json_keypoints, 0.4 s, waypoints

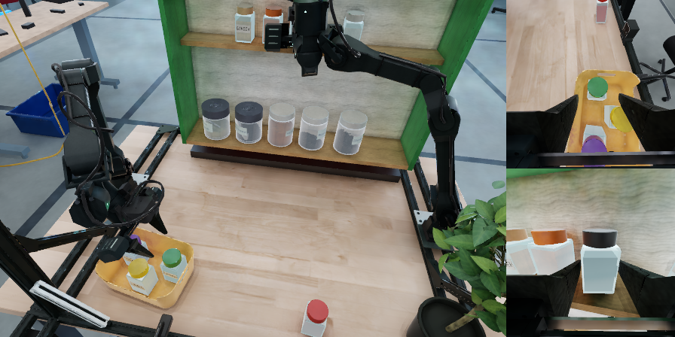R 256 -21 462, 99 15 -4, 15 -99 0, 54. L -223 245 128, -5 -58 -81, -100 9 -1, 62. Camera -593 -34 717, 74 11 -66, 16 -99 1
{"right": {"points": [137.9, -39.2, 466.9, 250.6, 16.1, 461.9, 262.1, -57.5, 462.2]}, "left": {"points": [-217.3, 314.5, 225.1, -263.4, 248.3, 127.3, -182.2, 241.1, 127.9]}}

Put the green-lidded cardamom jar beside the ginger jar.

{"right": {"points": [93.9, -61.9, 464.8, 200.2, 4.8, 458.4, 219.4, -67.7, 459.6]}, "left": {"points": [-226.1, 286.0, 199.4, -267.3, 214.9, 103.1, -186.7, 214.1, 102.9]}}
